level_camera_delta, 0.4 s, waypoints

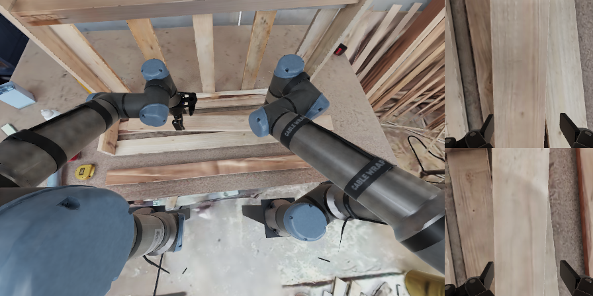R 228 638 370, 8 100 -1, -1 0 -100, 88. L -169 670 380, 8 100 0, -2 0 -100, 87. Camera 761, 3 94 34, 100 -3 0

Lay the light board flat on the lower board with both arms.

R503501509500501500499 L503502511500500499501
